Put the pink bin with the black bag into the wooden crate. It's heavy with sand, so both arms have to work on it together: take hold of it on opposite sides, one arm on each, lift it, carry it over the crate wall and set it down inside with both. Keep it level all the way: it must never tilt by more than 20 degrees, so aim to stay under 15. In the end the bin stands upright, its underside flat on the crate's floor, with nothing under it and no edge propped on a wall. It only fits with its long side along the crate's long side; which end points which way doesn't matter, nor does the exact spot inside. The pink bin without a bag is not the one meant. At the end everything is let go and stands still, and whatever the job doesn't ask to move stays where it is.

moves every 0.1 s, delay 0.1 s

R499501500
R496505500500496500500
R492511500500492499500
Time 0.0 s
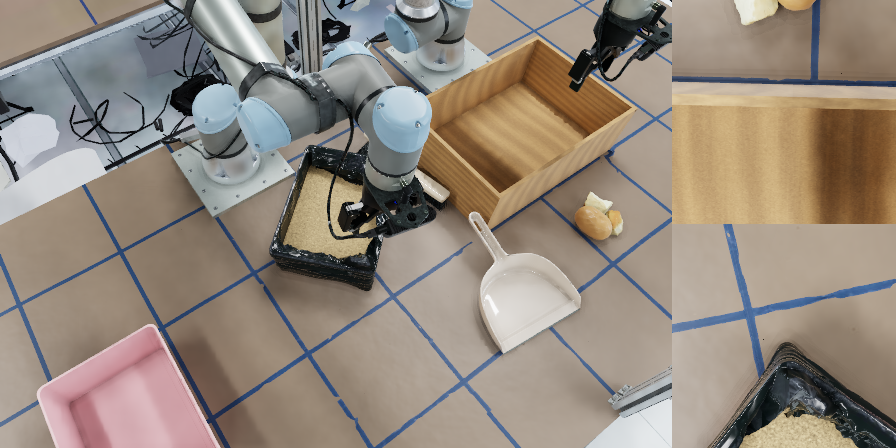C558 R516701373496600506408499462088 L629690452501600503420503441087

R487517500500487498500
R481524500499482498500
R476530501499477497500
R471536502499473497500
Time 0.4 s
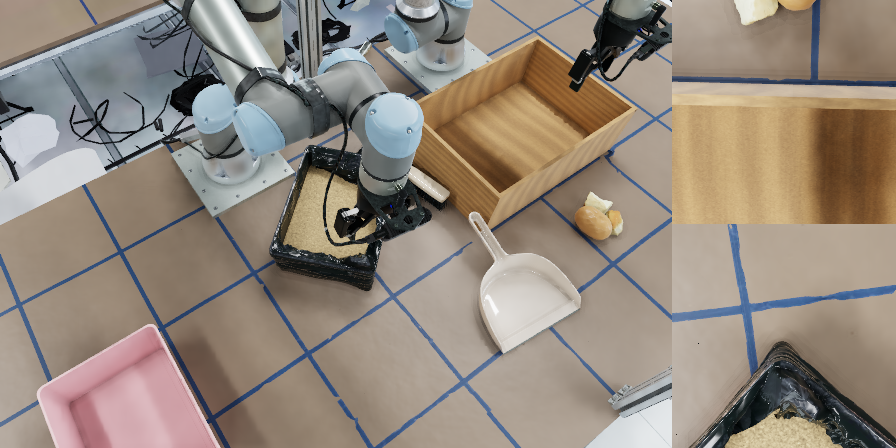C558 R513706373497600505413500451088 L629690452501600503420503441087

R467541504499469497500
R465544507499467497500
R463547509498465497500
R462548512498464497500
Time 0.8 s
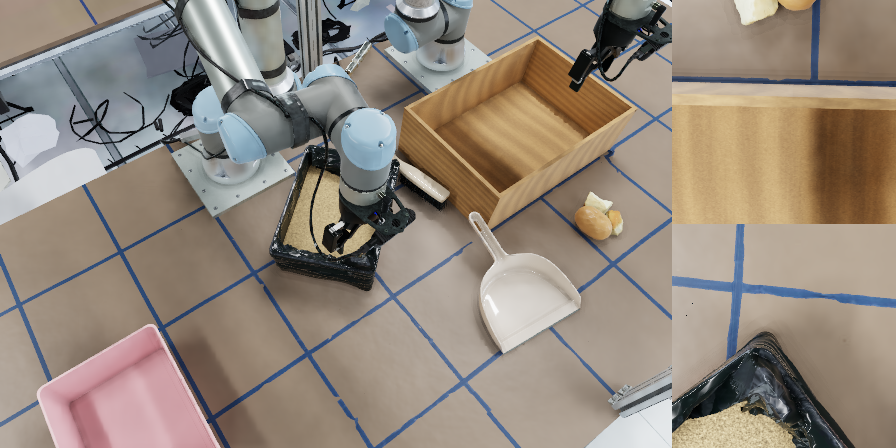C558 R505716374498600504428501430088 L629690452501600503420503441087

R462548514498464497500
R464546515498466498500
R466543516498468498500
R469539516498471499500
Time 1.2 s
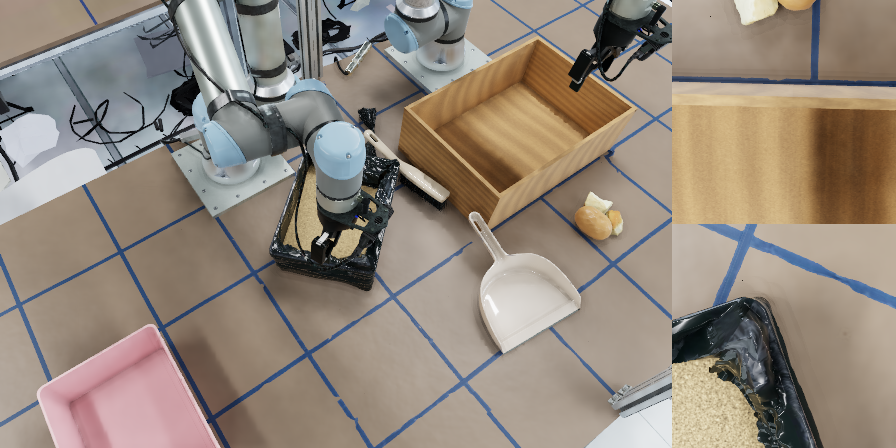C558 R496728377499600502452501413088 L629690452501600503420503441087

R473534515498474499500
R478528513499479499500
R484520510499484499500
R490513507499490500500
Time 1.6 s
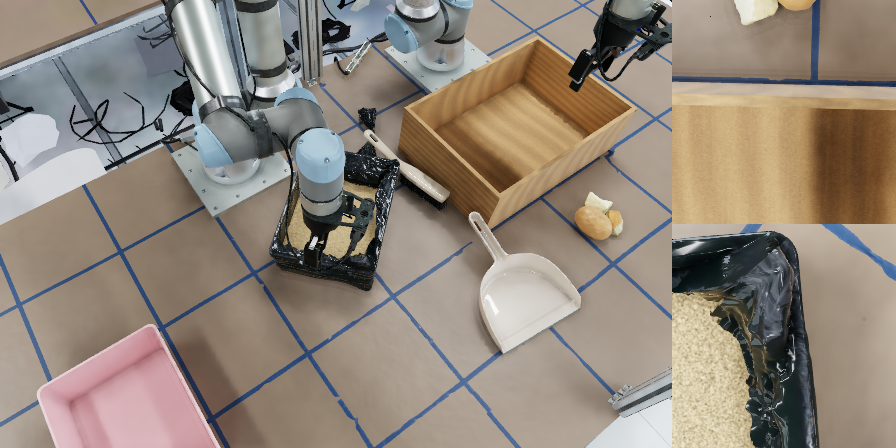C558 R490735380500600501469501405088 L629690452501600503420503441087

R494507504499494500500
R497504502
R498501501
hold
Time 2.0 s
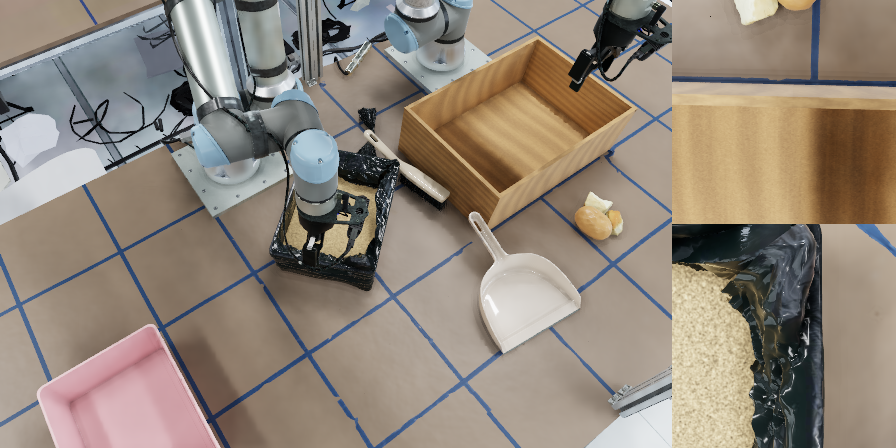C558 R489737381500600500475500403088 L629690452501600503420503441087

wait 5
L498501499
L492504496500499500500
L483508491500497500500
L472513484500495500500
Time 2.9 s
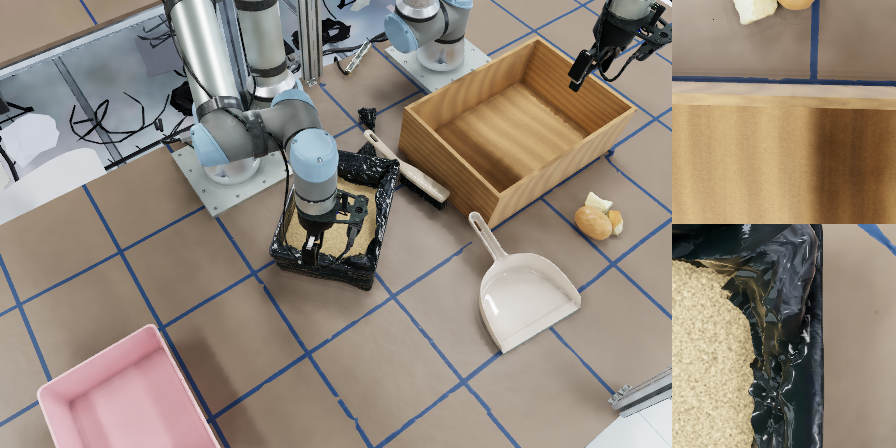C558 R488737382500600500476500403088 L628690452501600503420503440087

L459519479499492499500
L446525474499490499500
L433530471499488499500
L421534470499486499500
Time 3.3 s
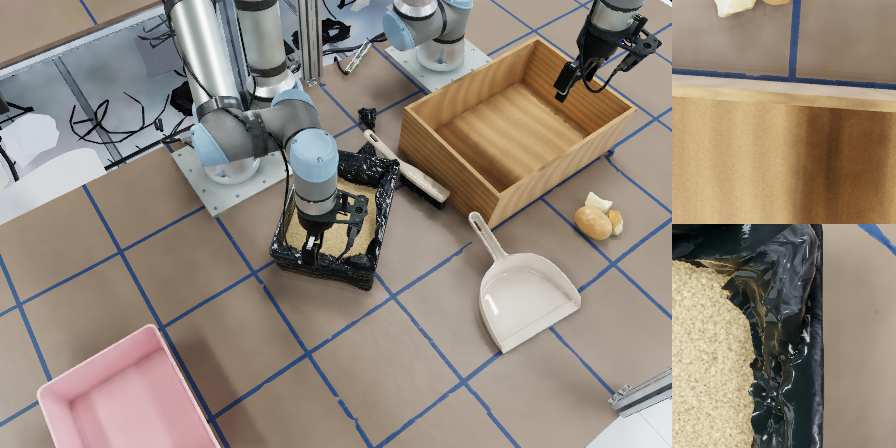C558 R488737382500600500476500403088 L619694447501600503423503436087

L410538471499485500500
L399541473499484500500
L391544478499483500500
L383546484499482500500
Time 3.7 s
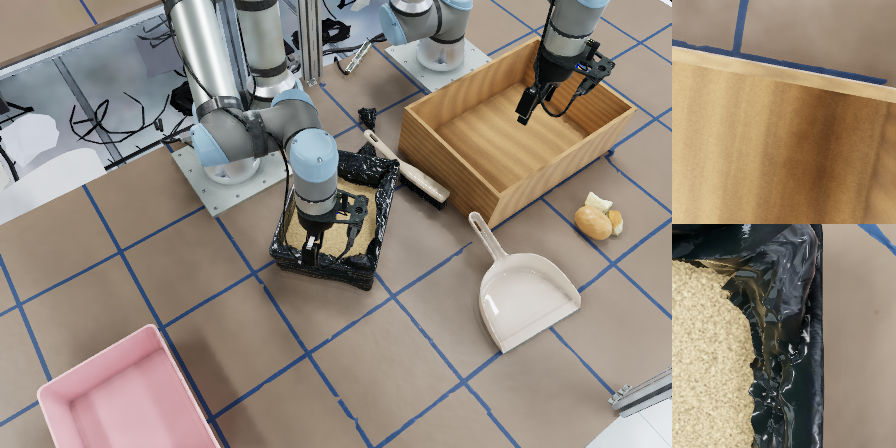C558 R488737382500600500476500403088 L599702440501600502432503427087

L378548491499481500500
L405537496499485500500
L403537503499485500500
L402538509499485500500
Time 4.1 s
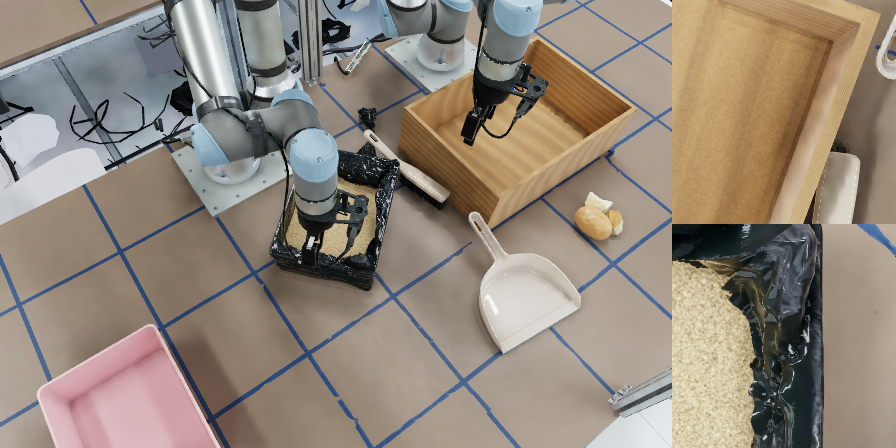C558 R488737382500600500476500403088 L572713437501600502443502418087

L394541516499484500500
L388543523499483500500
L388543530499483501500
L393541535499483501500
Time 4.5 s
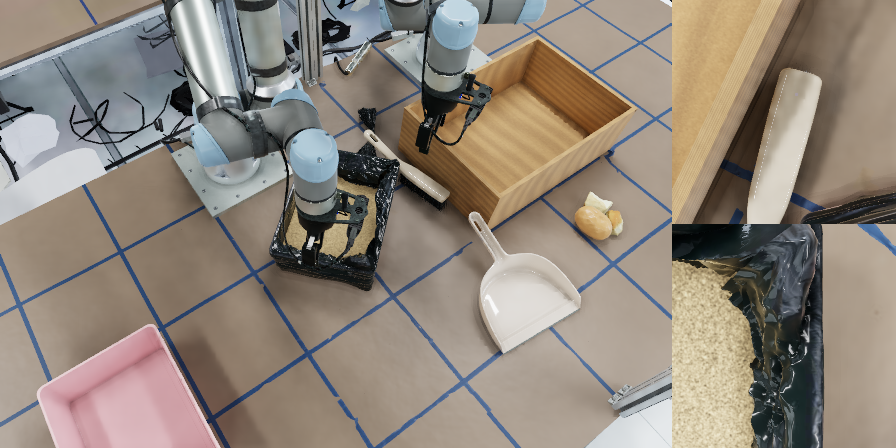C558 R488737382500600500476500403088 L547722440501600501454501411087

L401538538499484501500
L411535539500485501500
L423531538500487501500
L435526535500489501500
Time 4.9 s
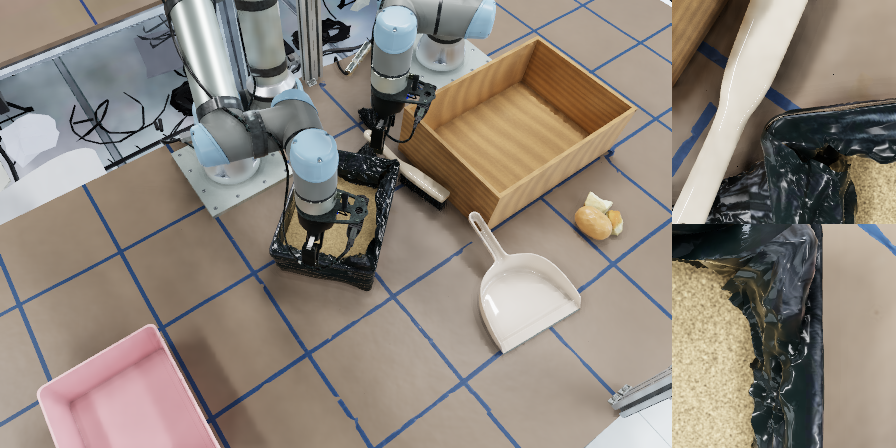C558 R488737382500600500476500403088 L523731449501600500466500406087

L449521530500491500500
L463515523500494500500
L477510515500496500500
L487506509
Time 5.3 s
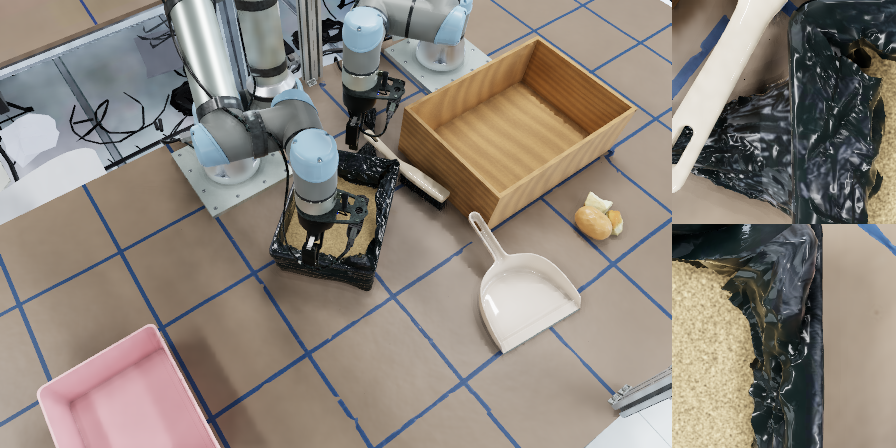C558 R488737382500600500476500403088 L510736456500600500474500403087

L494504504
L497502502
L499501501
hold
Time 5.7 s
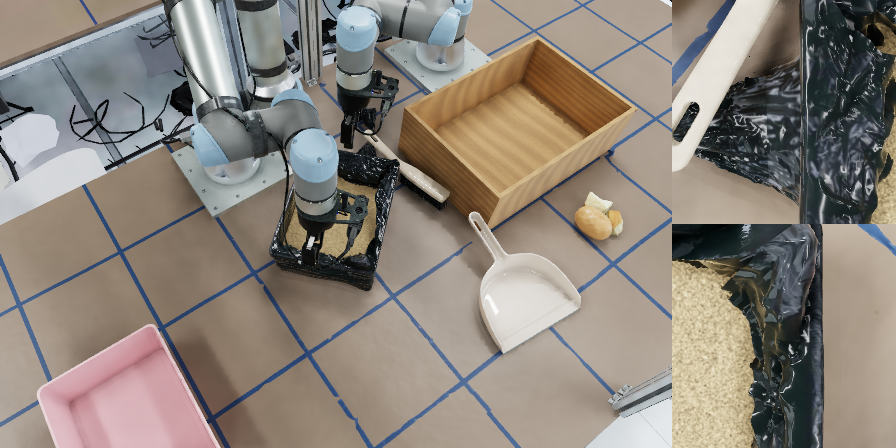C558 R488737382500600500476500403088 L508737458500600500475500403087

hold
hold
hold
R500506499500500500465 L501506499500500500464
R500512498500500500465 L501512498500500500464
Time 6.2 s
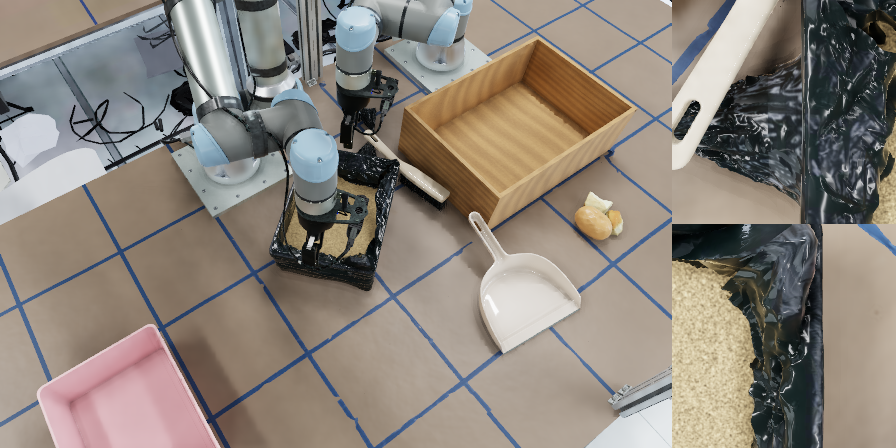C558 R488737382500600500476500403088 L508738458500600500475500403087

R500516497500500500465 L501516497500500500464
R500520497 L501519497
R500522497501500500476 L501521497500500500475
R500522498501500500490 L501521497500500500489
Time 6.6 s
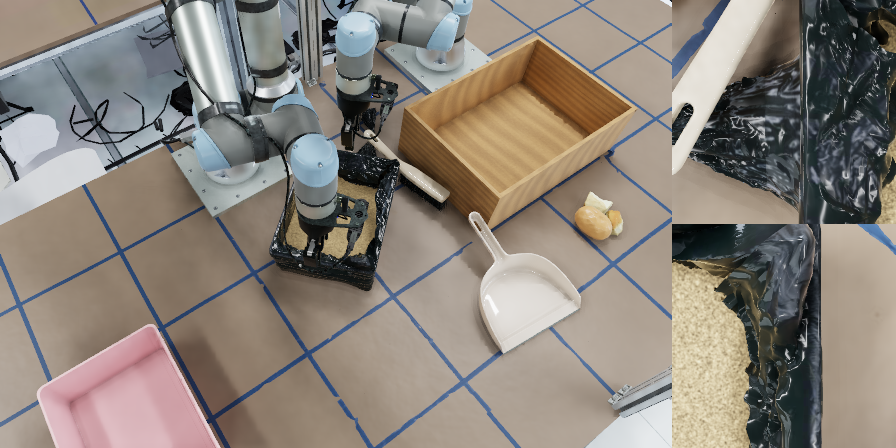C558 R489740381500600500476500403058 L508741458500600500476500403057

R500523499 L501522498
R500524499 L501523498
R500523499 L501522498
R500522500 L500521499
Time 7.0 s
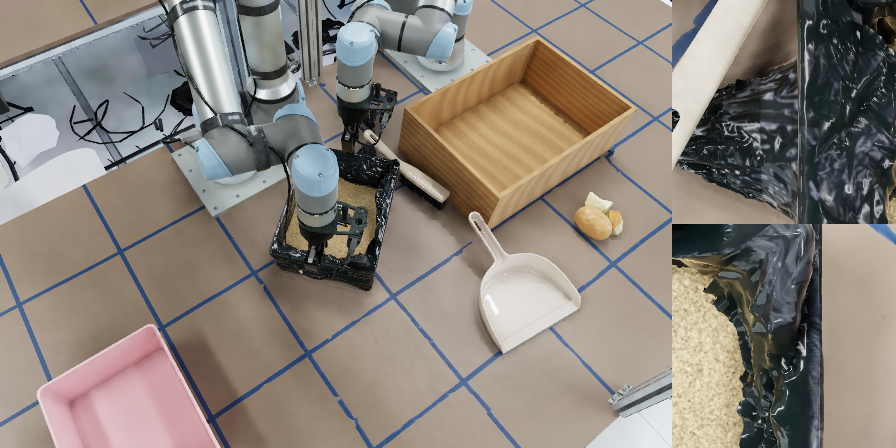C558 R489746380500600500476500403053 L508746457500600500476500403051

R500522500 L500521499
R500521500 L500520500
R500520500 L500520500
R500519500500500500488 L500519500500500500488
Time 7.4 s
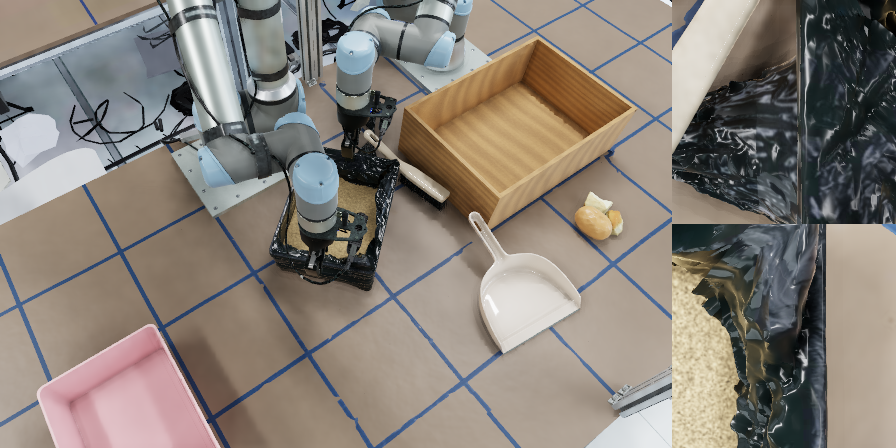C558 R489751380500600500476500403053 L508751457500600500476500403051

R500518500500500500488 L500518500500500500488
R500516500500500500476 L501516500500500500476
R500515501500500500476 L501514500500500500476
R500511501500500500460 L501510500500500500460
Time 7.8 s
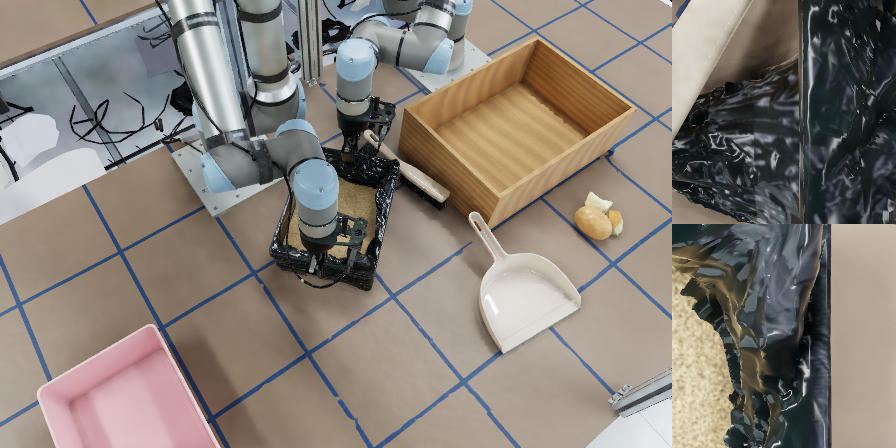C558 R489755380500600500476500403042 L508756457500600500476500403041

R500507501500500500460 L501506499500500500460
R500504501500500500468 L500503499500500500468
R500502500500500500472 L500502499500500500472
R500501500500500500483 L500501500500500500483
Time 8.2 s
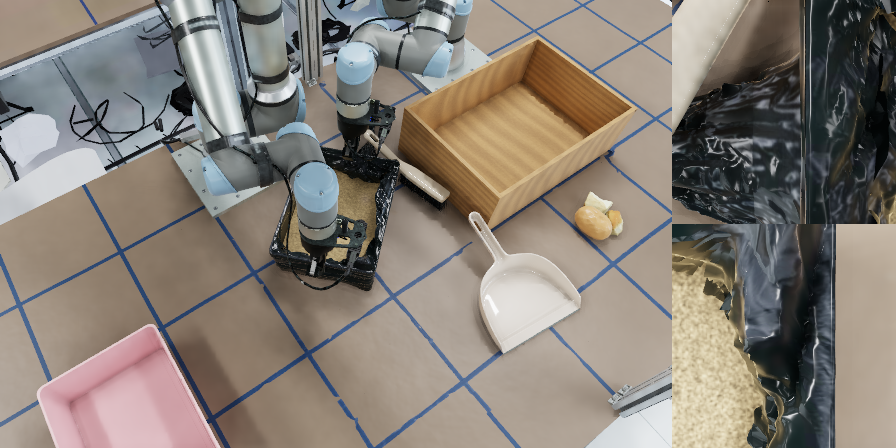C558 R489757381500600500476500403007 L508757457500600500476500403006

R500501499500500500494 L500500500500500500493
R500501499500500500494 L500500500500500500493
R500501500500500500494 L500500500500500500493
hold
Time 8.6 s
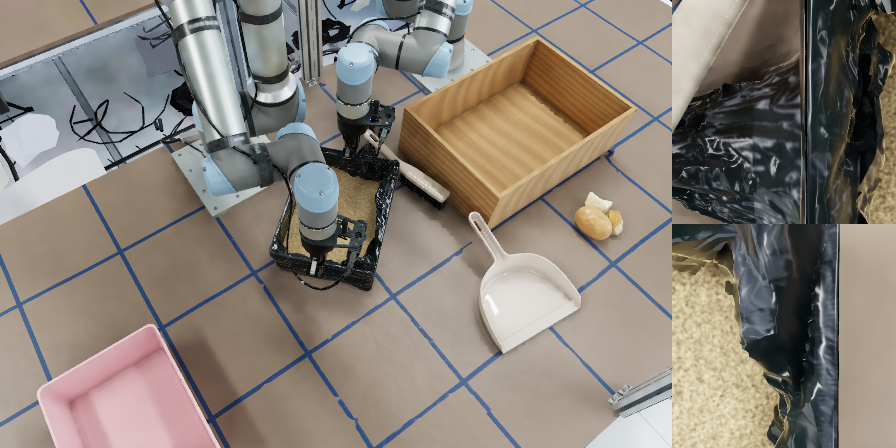C558 R489757380500600500476500403007 L508758457500600500476500403006

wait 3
R500498500 L500498500
R500496500 L500496500
R500492499 L500492499
R500488498 L499488499
R500485495 L497484496
R500482491499498500494 L494481493499498500493
R500480486499497500494 L490479489499497500493
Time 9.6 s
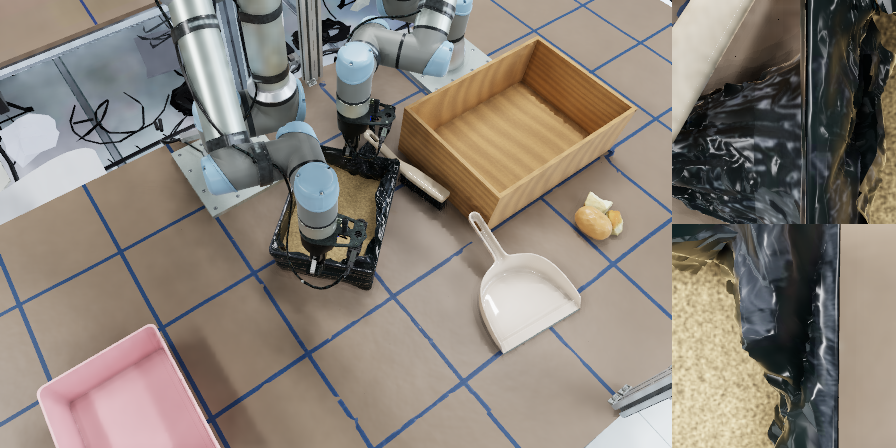C558 R489756381500600501476501403007 L508756457500600501476501403007

R500480483499496500494 L488479486499496501493
R500483484499496500494 L489482487499496501493
R500485484499496499494 L489485487499496501493
R500487485499497499494 L489489488499496500493
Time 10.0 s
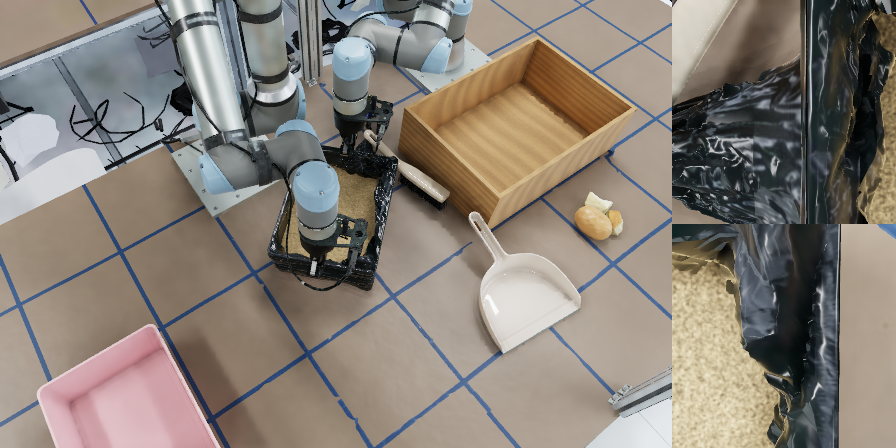C558 R489752378499600501479501402007 L506752455500600501478501402006

R500489486499497499494 L489490489499497500493
R500490487 L490491489499497500493
R500491488499497500494 L491492490
R500492488 L492492490500497500493
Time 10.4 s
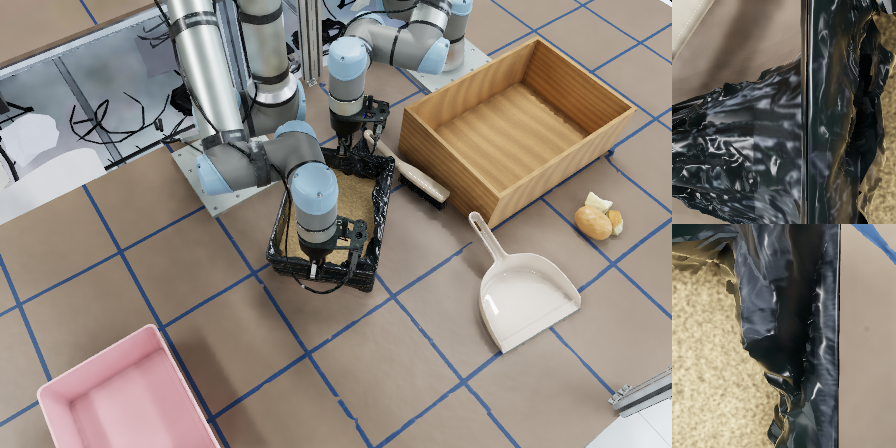C558 R488750375500600501481501402007 L504750452500600500481501402006

R500492489 L492493491
R500493490499498500494 L493493492
R500493491 L493493492499498501493
R500494491499498500494 L494494493
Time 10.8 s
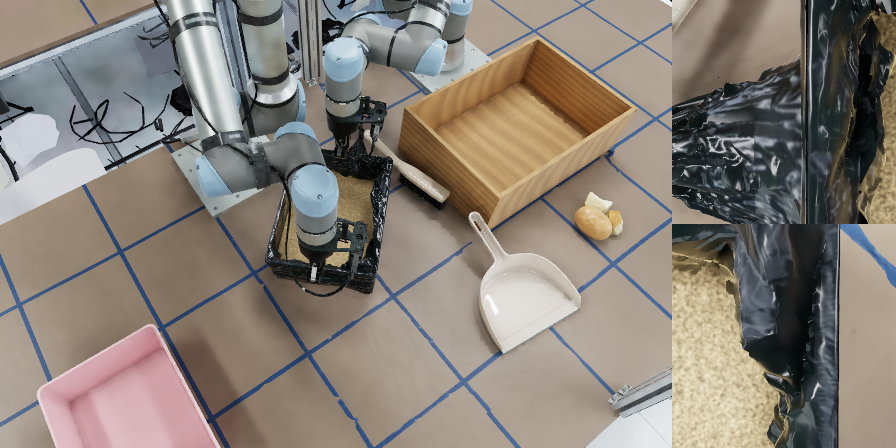C558 R488749373500600501483501401007 L502749450501600501483501401006

R500494492 L494494493
R500492489499497500494 L492492491499497501493
R500489486499497500494 L489490488499496500493
R500490487500497500494 L490490489500496500493
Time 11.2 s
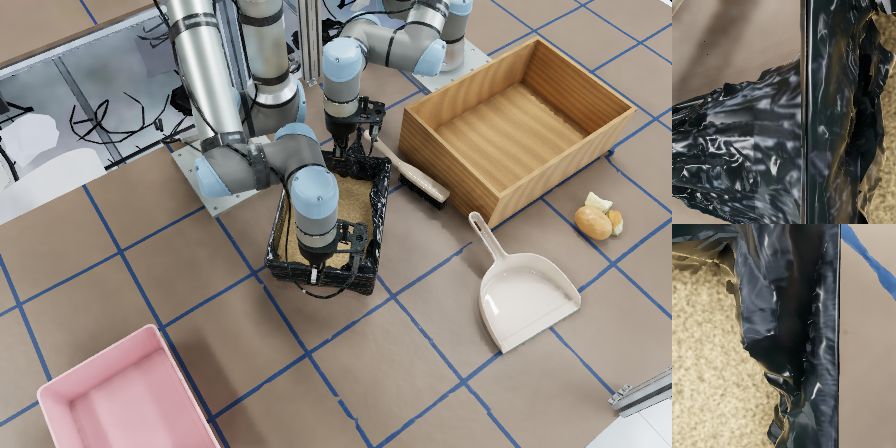C558 R488747371500600501485500401007 L501748449500600500485501401006

R500491489 L492491491
R500493492 L495493494
R500495495 L497495496
R500496496 L498496497
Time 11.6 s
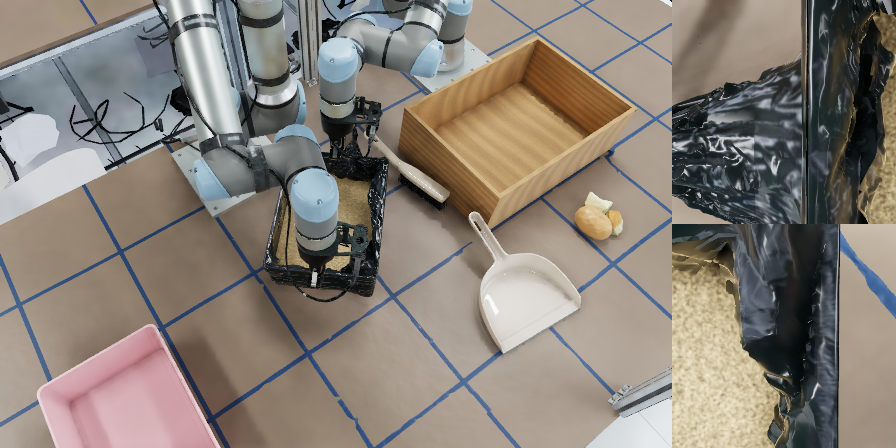C558 R488746369499600501487501401007 L499746447500600501487501401006

R500497497 L498497498
R501497497 L499498498
R501498498 L499498499
R501498499
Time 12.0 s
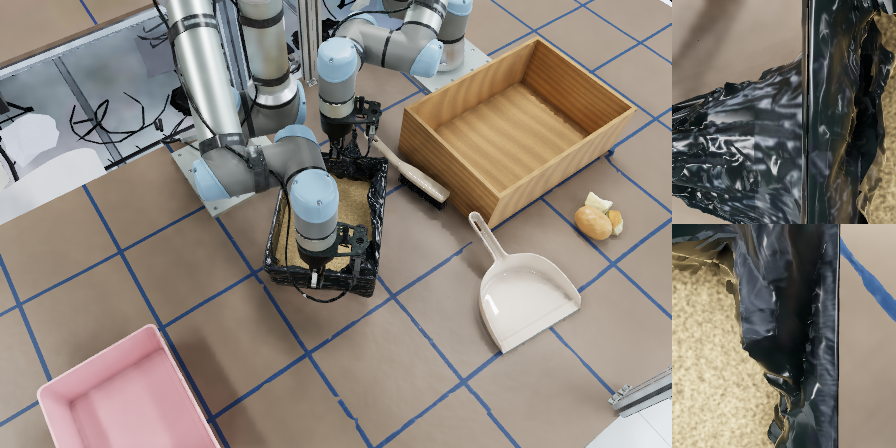C558 R488745369499600501487501401007 L499746446500600501488501401006

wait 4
R500494500 L500494501
R500488500 L500488501
R500482500 L500483501
R500478501 L500478501
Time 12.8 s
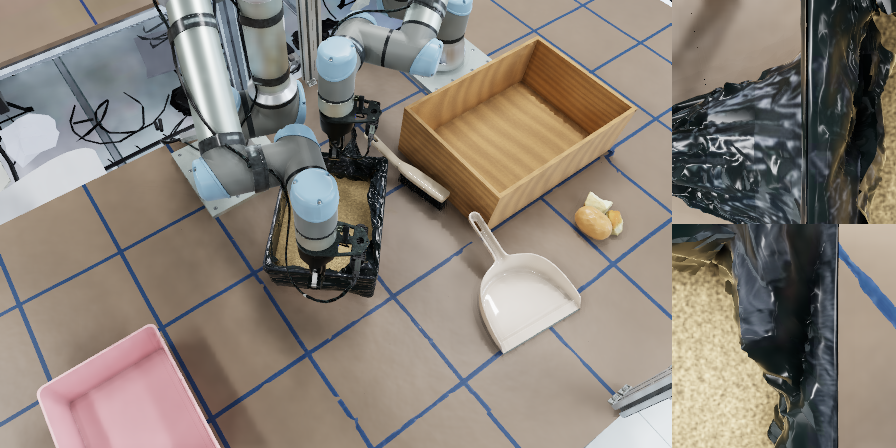C558 R488744368500600501487501401007 L498745446500600501488501401006

R500476501 L500476501
R500475501 L500475501
R500475501 L500474501
R500476501 L500476501
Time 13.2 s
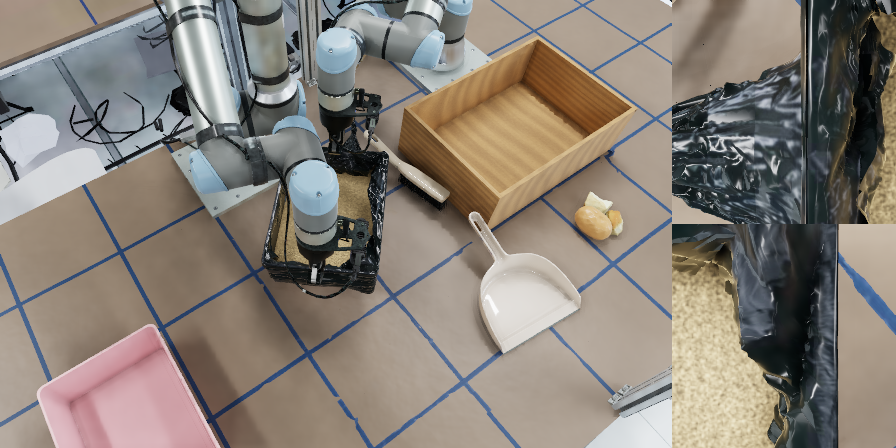C558 R488738368500600501487501401007 L498739446500600501488501401006

R500476501 L500475501
R500476501 L501475501
R500475501 L501475501
R500475501 L501474501
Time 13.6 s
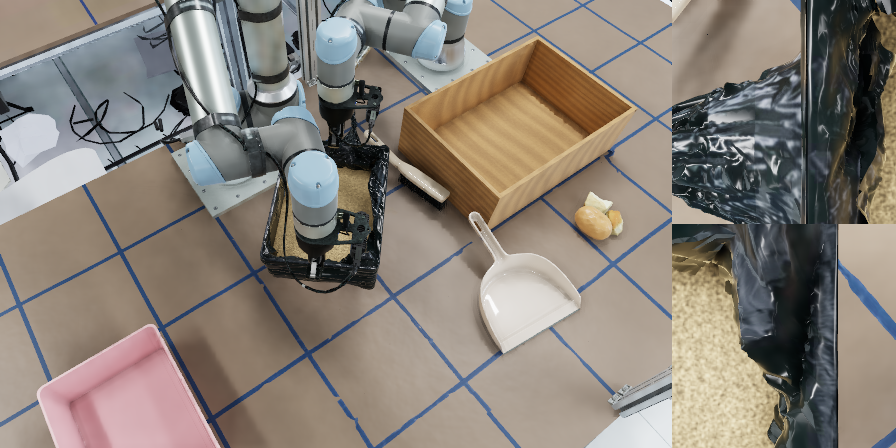C558 R488733368500600501487501401007 L498734446500600501488501401006

R500475500 L501474501
R500475500 L501474501
R500474500 L501474501
R500476501 L501475501
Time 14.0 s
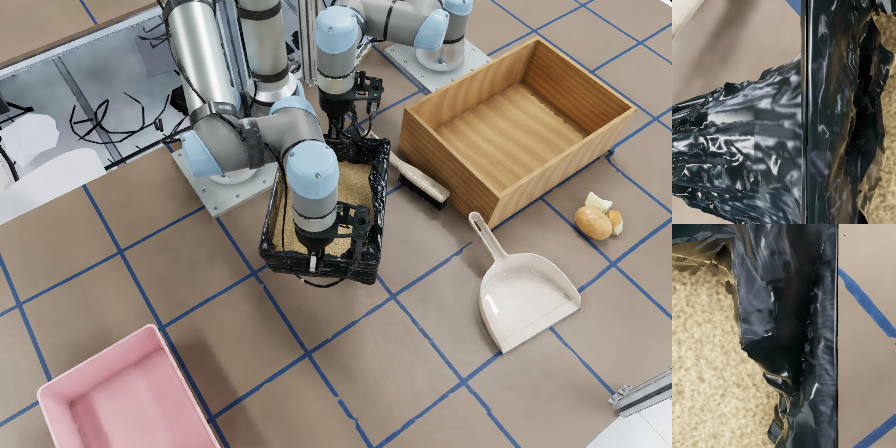C558 R488727368500600501487501401007 L498728446500600501488501401006

R502476502 L502475502
R503476502 L504476503
R505476503 L505475504
R506475504 L506475505
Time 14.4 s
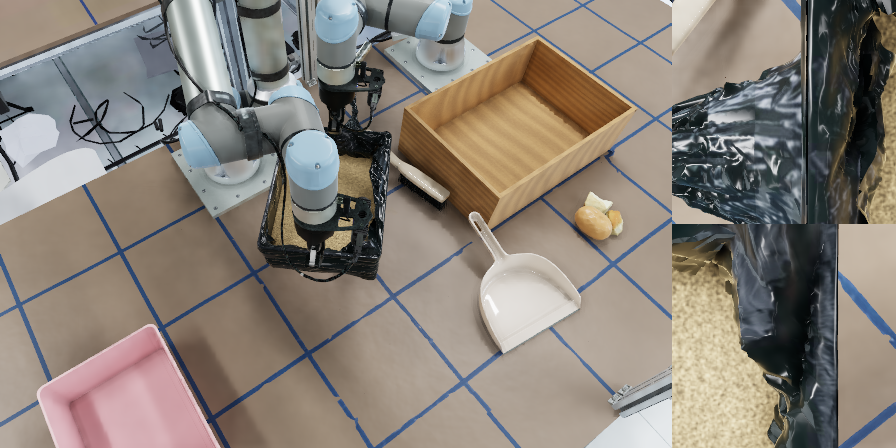C558 R489721369500600501487501401007 L499722446500600501488501401006

R506476504 L506475505
R508477505 L509477506
R509479507 L511479508500501500493
R511480508 L514480509
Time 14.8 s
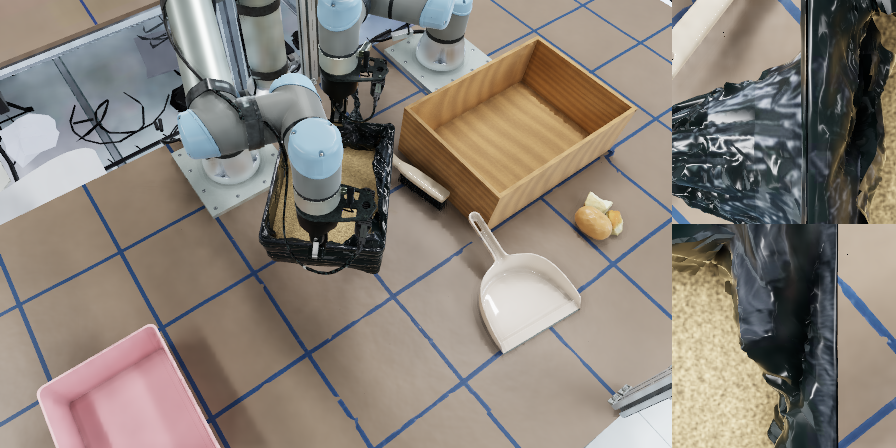C558 R490716369500600501487501401007 L500717447500600501488501401006

R511482509499501500494 L515481509500502500493
R512485510 L517484510
R513487510499502500494 L519487511500502500493
R514489511 L520490512500503500493
